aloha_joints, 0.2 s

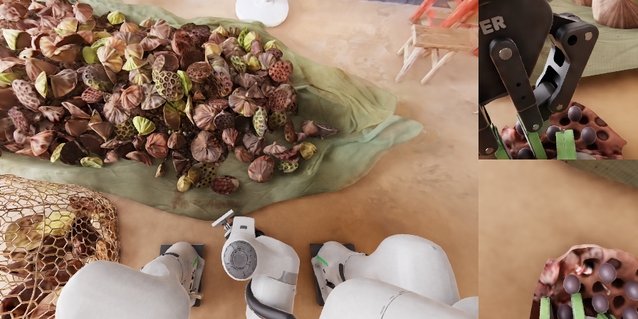R joints 82 3 -4 -159 7 159 33, 72 58 50, -5 -5 -100, 66 -75 0, 18. L joints -18 -79 -120 -146 -33 118 -107, 77 23 49, 88 28 -38, 31 -95 0, 0. Camera 172 76 779, 32 0 -95, 0 -100 0
[-0.313, -1.382, -2.103, -2.543, -0.572, 2.059, -1.868, 0.00, 1.439, 0.056, -0.067, -2.772, 0.116, 2.773, 0.568, 0.20]

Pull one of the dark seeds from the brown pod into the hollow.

[-0.294, -1.382, -2.125, -2.535, -0.593, 2.079, -1.875, 0.00, 1.438, 0.061, -0.066, -2.775, 0.119, 2.781, 0.563, 0.00]
